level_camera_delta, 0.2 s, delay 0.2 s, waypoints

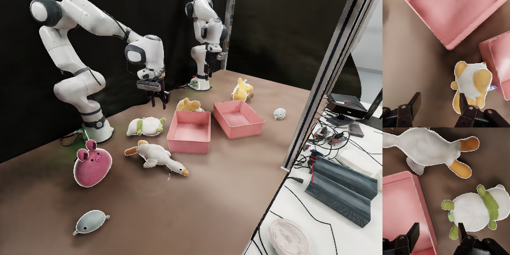R -179 485 889, -2 100 3, -94 -3 35, 62. L 122 446 1251, -9 99 -10, -46 -13 -88, 63. Camera 724, 0 58 82, 100 0 0

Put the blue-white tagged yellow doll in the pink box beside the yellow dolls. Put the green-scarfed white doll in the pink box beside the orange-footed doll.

R497529543499521500501 L447525479506501499499
